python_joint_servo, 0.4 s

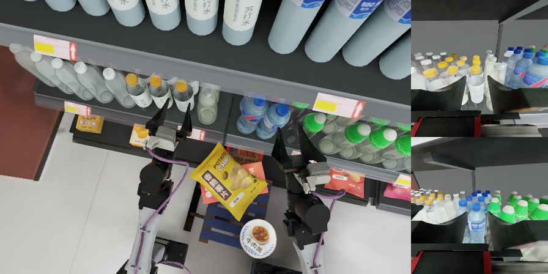R joints 26 91 105 8 5 -2, 442 -58 577, 87 31 39, 34 -94 0, 51. L joints -1 82 93 10 1 0, 457 243 547, 94 -2 35, -2 -100 0, 56. Camera 218 113 1262, 23 5 -97, 22 -97 0
right.servo_j([0.445, 1.583, 1.834, 0.147, 0.095, -0.037])
right.gripper.move(0.051)
left.servo_j([-0.010, 1.438, 1.621, 0.177, 0.009, -0.003])
left.gripper.move(0.056)

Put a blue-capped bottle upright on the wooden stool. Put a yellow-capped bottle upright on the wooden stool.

right.servo_j([0.439, 1.714, 1.971, 0.129, 0.079, -0.037])
right.gripper.move(0.050)
left.servo_j([-0.007, 1.560, 1.718, 0.199, 0.004, 0.001])
left.gripper.move(0.054)
